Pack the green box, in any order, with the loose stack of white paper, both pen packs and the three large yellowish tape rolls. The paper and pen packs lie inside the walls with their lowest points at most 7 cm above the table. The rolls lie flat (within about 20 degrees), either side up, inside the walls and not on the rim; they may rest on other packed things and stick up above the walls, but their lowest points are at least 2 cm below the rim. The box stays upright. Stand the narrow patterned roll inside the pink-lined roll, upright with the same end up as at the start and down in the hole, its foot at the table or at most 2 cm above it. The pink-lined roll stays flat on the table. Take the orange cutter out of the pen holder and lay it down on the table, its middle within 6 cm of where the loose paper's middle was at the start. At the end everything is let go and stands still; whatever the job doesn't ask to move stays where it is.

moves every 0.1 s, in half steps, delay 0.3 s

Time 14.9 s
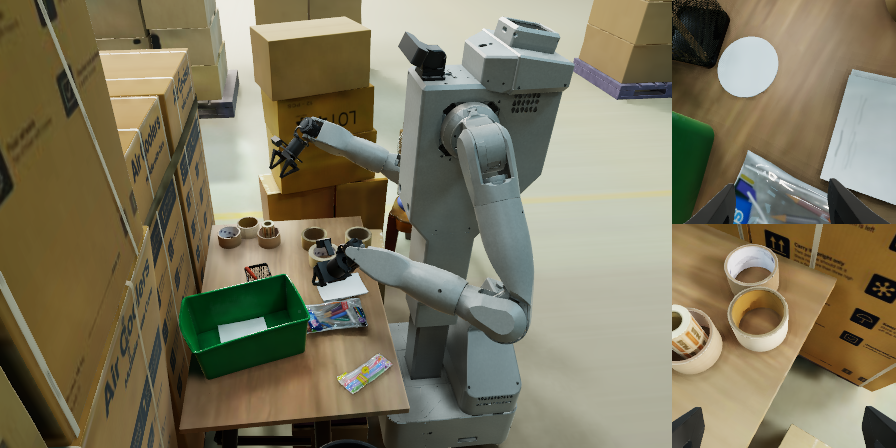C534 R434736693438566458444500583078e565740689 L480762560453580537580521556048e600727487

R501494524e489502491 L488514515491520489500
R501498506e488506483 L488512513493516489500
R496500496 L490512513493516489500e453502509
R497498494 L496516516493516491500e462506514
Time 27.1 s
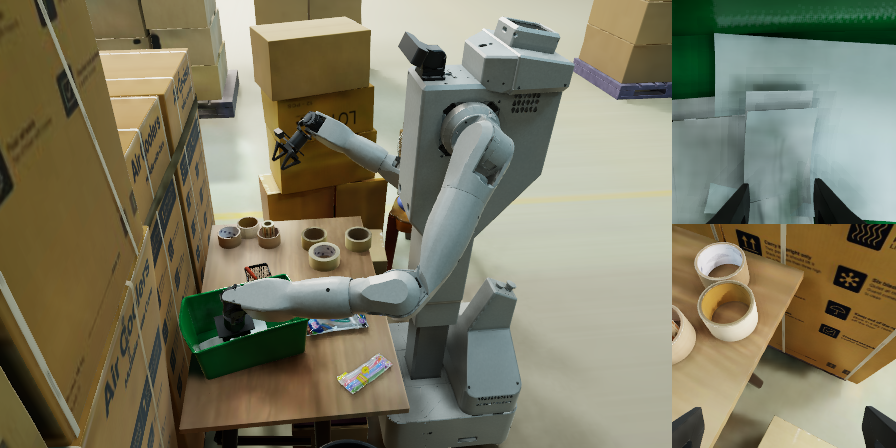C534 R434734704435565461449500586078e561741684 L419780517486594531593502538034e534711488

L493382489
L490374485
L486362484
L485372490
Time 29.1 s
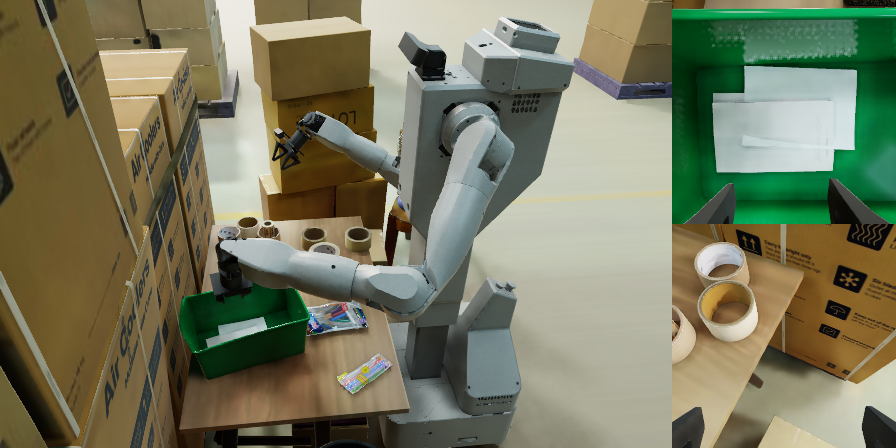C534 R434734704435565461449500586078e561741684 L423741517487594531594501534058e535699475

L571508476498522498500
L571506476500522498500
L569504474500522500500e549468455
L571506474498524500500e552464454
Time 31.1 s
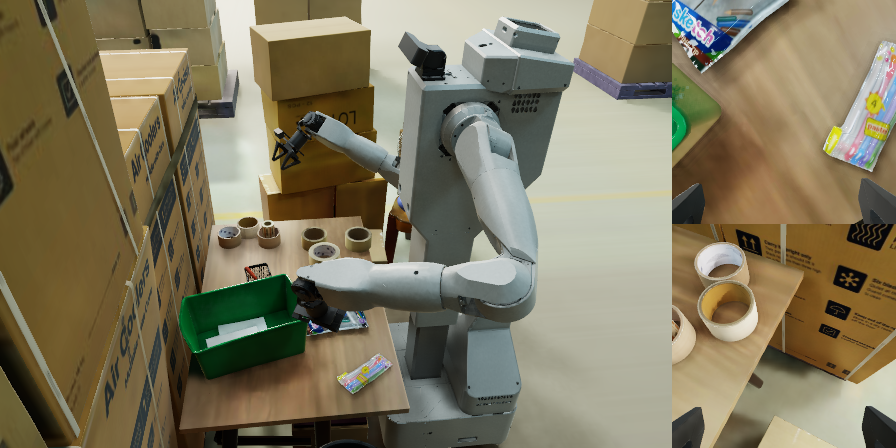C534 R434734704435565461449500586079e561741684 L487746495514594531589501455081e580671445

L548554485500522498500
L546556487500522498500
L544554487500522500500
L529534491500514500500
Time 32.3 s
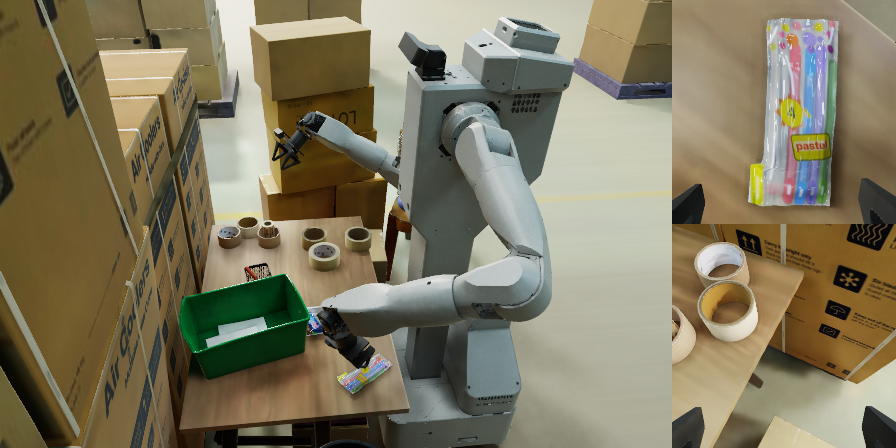C534 R434734704435565461449500586079e561741684 L508768488525594523568500427081e586669444

L512516499500506500500
L512516499500506500500
L508512499
L506508501
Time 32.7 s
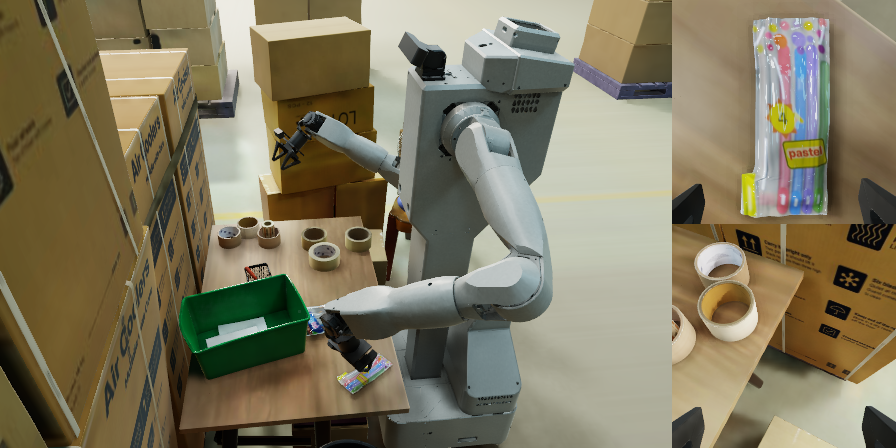C534 R434734704435565461449500586079e561741684 L510771487525594522565500424081e587669444

L504504502
hold
hold
hold
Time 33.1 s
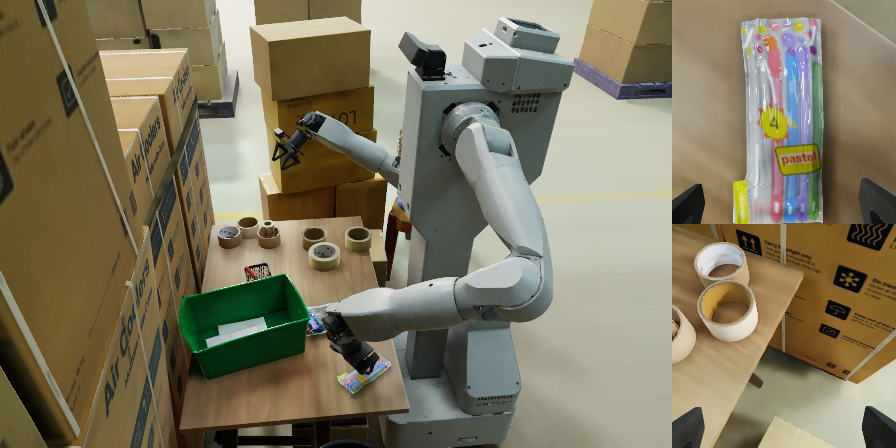C534 R434734704435565461449500586079e561741684 L511772487525594521564500423081e587669444

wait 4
L507514505500504498500
L515528510
L518538516502504498500
L521540514
L515534510
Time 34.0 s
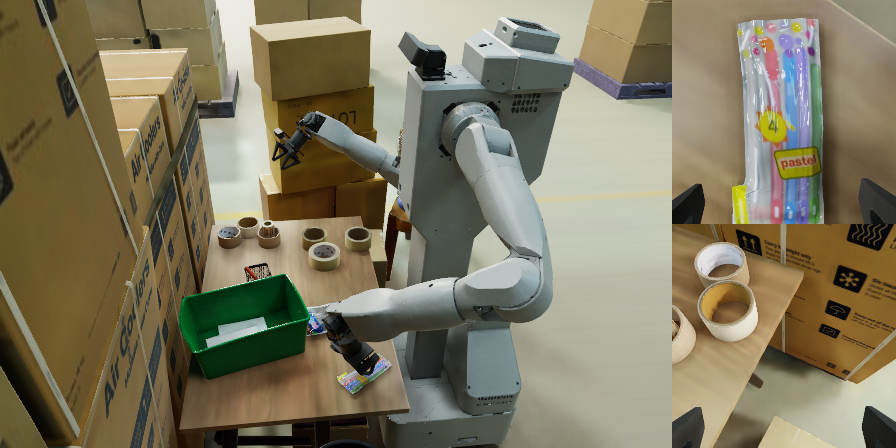C534 R434734704435565461449500586079e561741684 L511774487526594521562500422081e587670444

L513530510500502500500
L511530509
L511530509
L507522507
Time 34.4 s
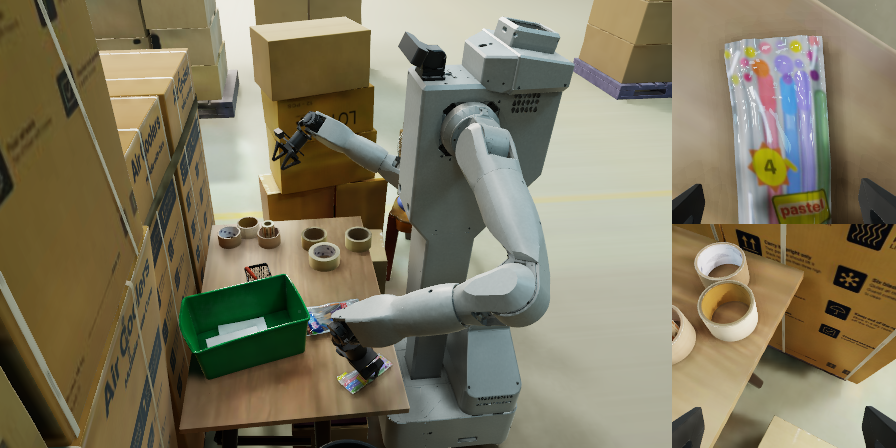C534 R434734704435565461449500586079e561741684 L515781490527594521561500421081e587674445

L504514502
L498506498500498500494
L498502498498498500494
L498498498498500500488
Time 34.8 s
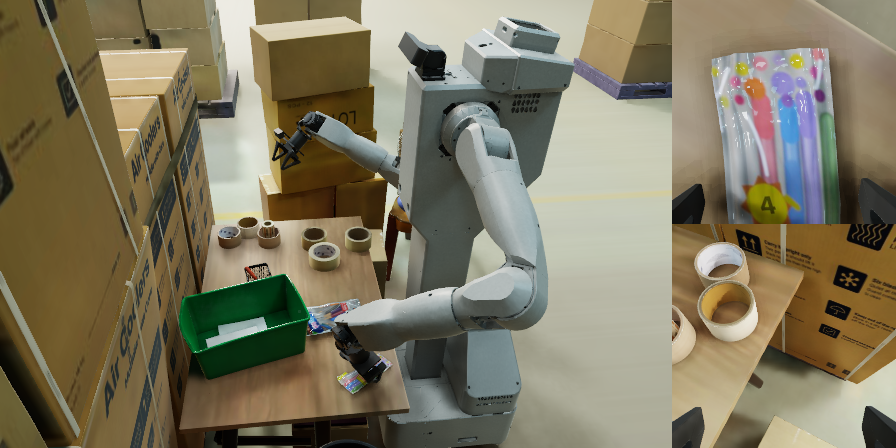C534 R434734704435565461449500586079e561741684 L517787492527594521560500420081e587677446

L498498500500500500488
L496498498500500500488
L498498498500500500488
L498498500500500500488
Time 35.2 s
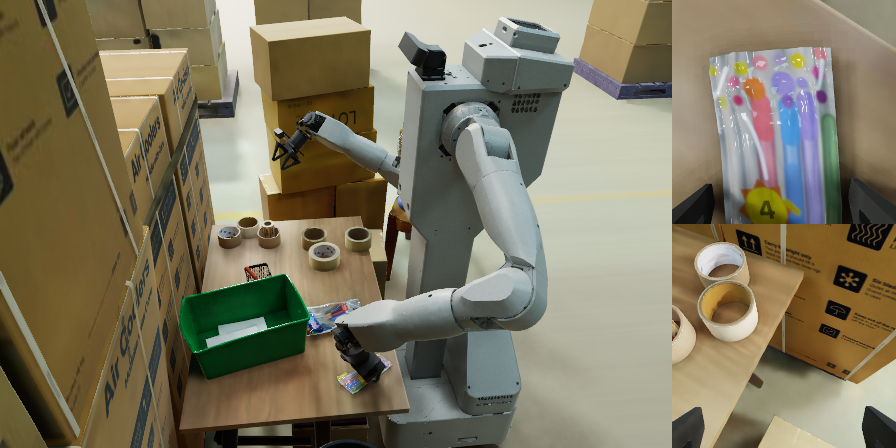C534 R434734704435565461449500586079e561741684 L517787492527594521560500420068e587677447

L500500498500500500488
L500500498500500500494
L500500500500500500494
L500472500500500500494
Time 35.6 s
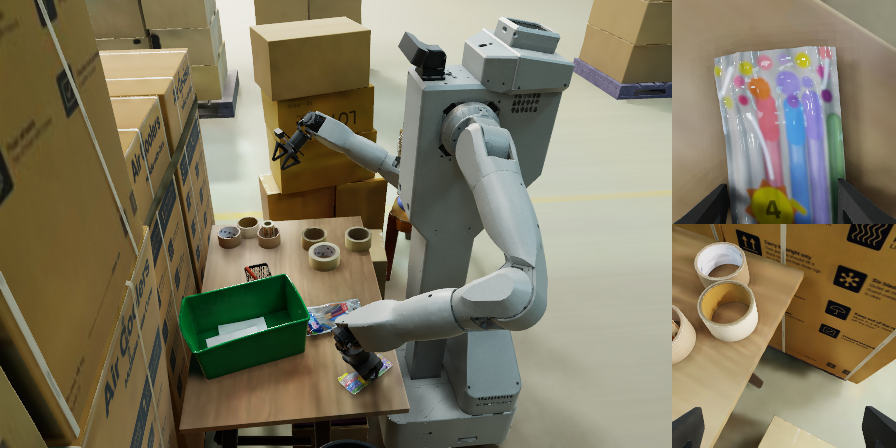C534 R434734704435565461449500586079e561741684 L517787492527594521560500420056e587677447

L500446500500500500504
L498420496
L495410489
L493414491
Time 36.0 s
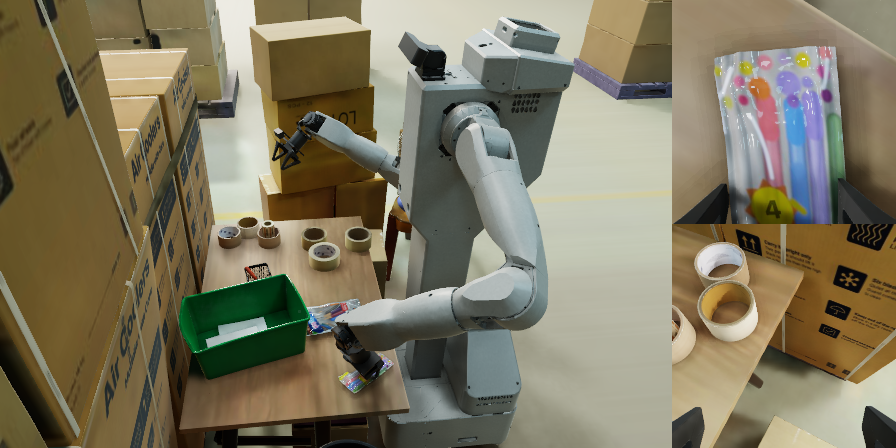C534 R434734704435565461449500586079e561741684 L518785493528593521560500420056e588676446

L495426491
L499460494
L500486498
hold
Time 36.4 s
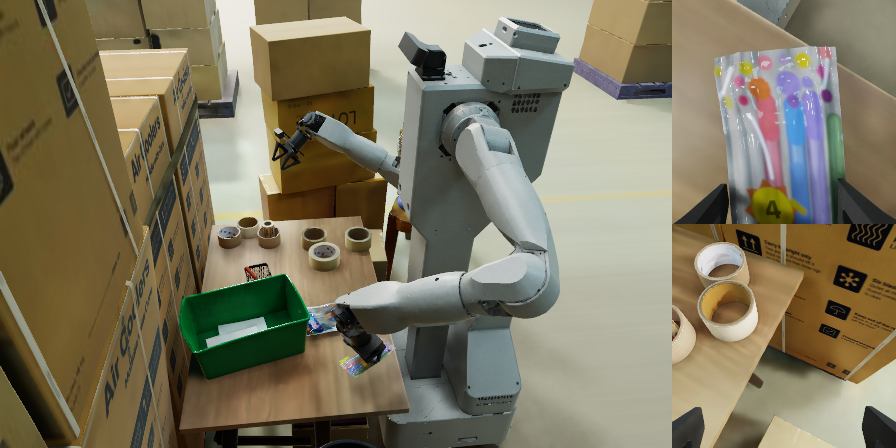C534 R434734704435565461449500586079e561741684 L518769492528594521560500420056e589665443

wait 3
L481472510500490500500
L462446520500480500500
L439422527500474504500
L427414526500472504500
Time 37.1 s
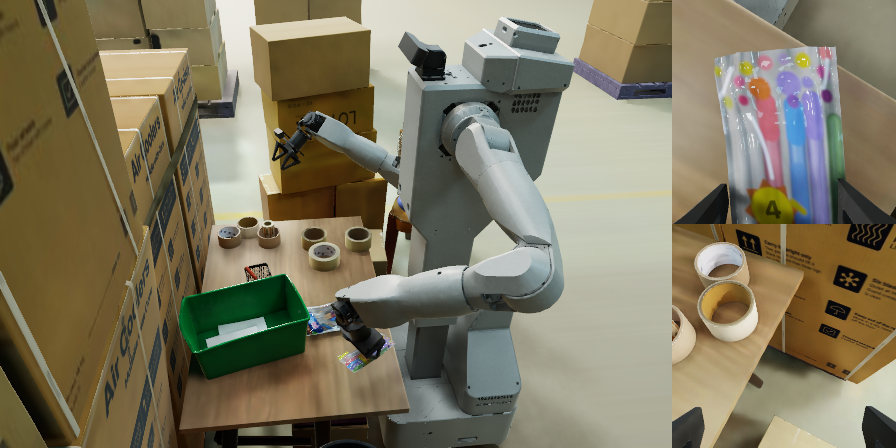C534 R434734704435565461449500586079e561741684 L518765492528594521561499421056e590662442

L430424528500472502500
L430438532500472502500
L433452537502472502500
L436460535502474502500
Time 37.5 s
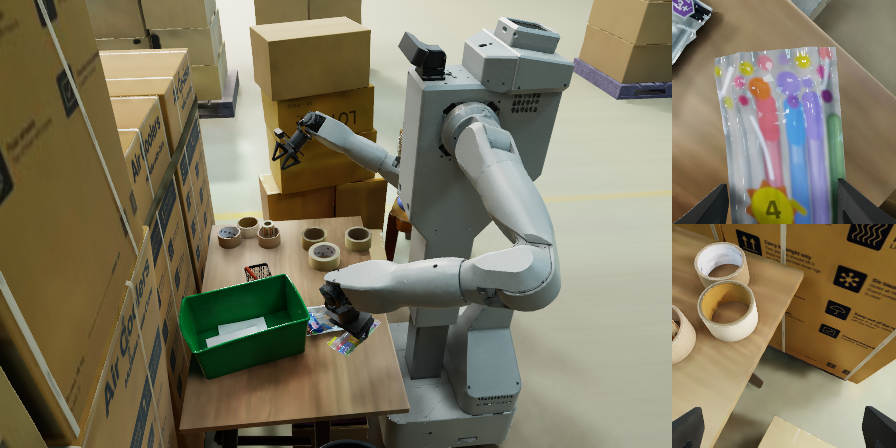C534 R434734704435565461449500586079e561741684 L507750496524594525575499434056e587662442

L457476521502484502500
L451484523502482502500
L441488525500472502500
L430492534500470502500
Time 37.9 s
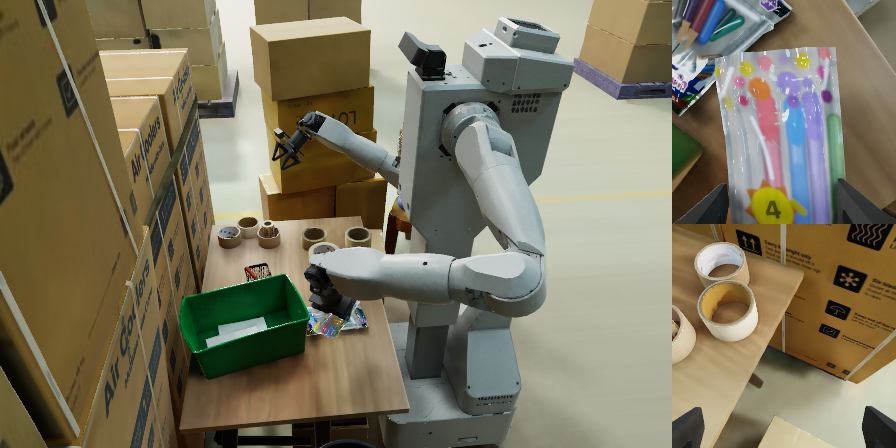C534 R434734704435565461449500586079e561741684 L495741503518594529586499450056e582667444

L427492538502472502500
L429494536502472502500
L428498532500470502500
L428496532500470502500
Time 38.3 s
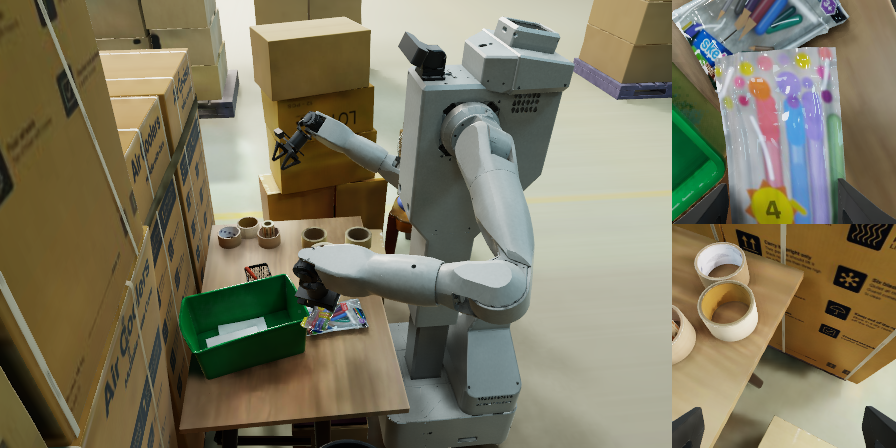C534 R434734704435565461449500586079e561741684 L484740508512594532595499467056e576674446

L428496534502470502500
L430496534502470504500
L428496532500470504500
L430498532500472502500
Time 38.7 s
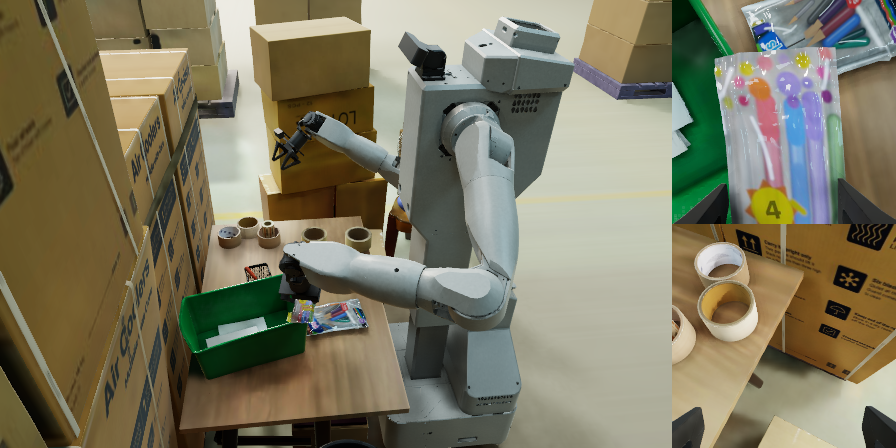C534 R434734704435565461449500586079e561741684 L471740514505594534599498489056e567683451

L428496534500472502500
L434504531500474502500
L443512528500476502500
L453524521500480502500
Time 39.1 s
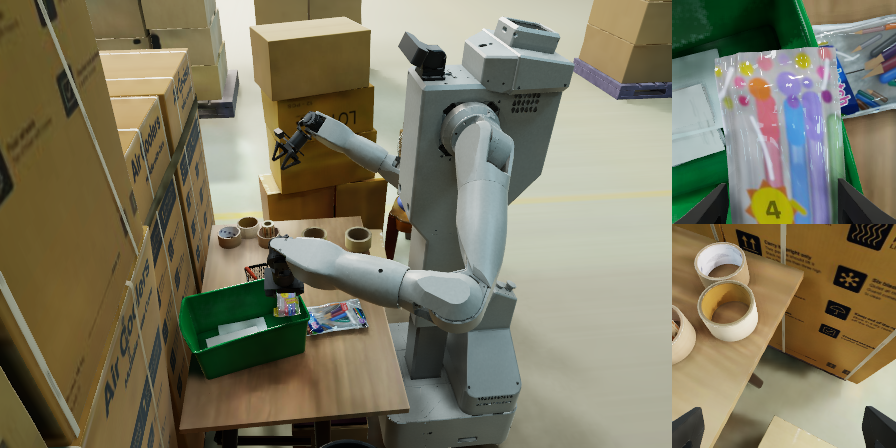C534 R434734704435565461449500586079e561741684 L458740519497594534599499511056e558690457

L460532520500482502500
L470544513500486502500
L479550510500490502500
L491562505500492500500
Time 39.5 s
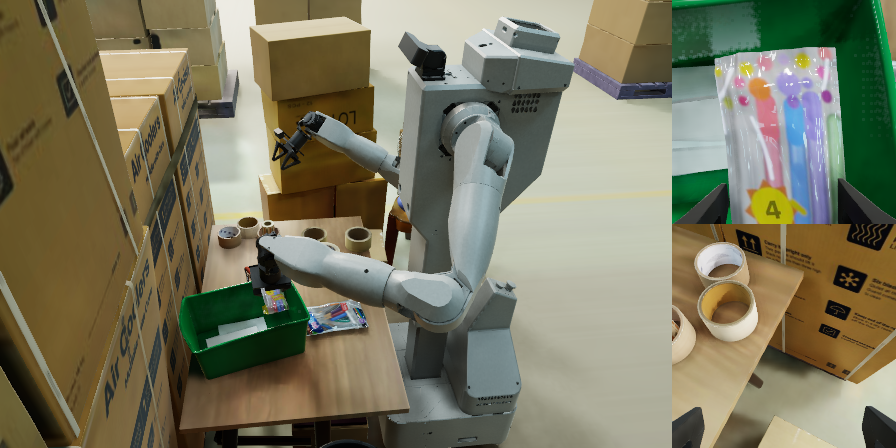C534 R434734704435565461449500586079e561741684 L447743524491594533596499528056e552696463

L500574502500494498500
L502576502
L502574502500498500500
L500568500e511536527
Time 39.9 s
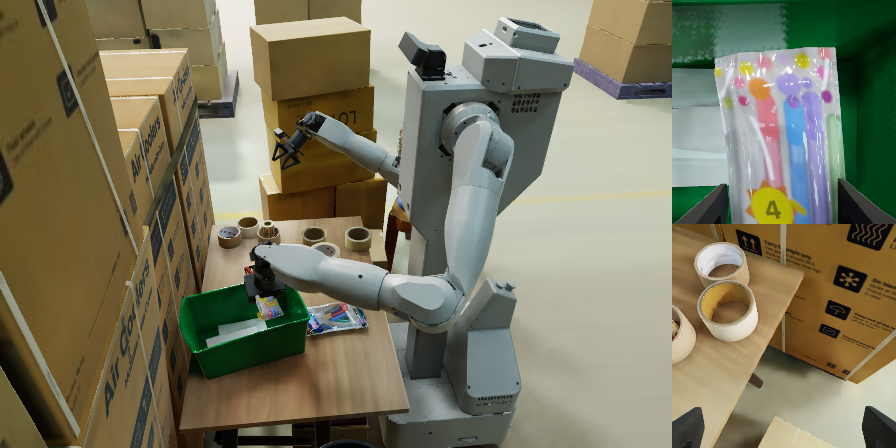C534 R434734704435565461449500586079e561741684 L442752526487594532594501535056e550701468

L502566500498498500500e509534527
L502562504
L502556504
L498546502500498502500
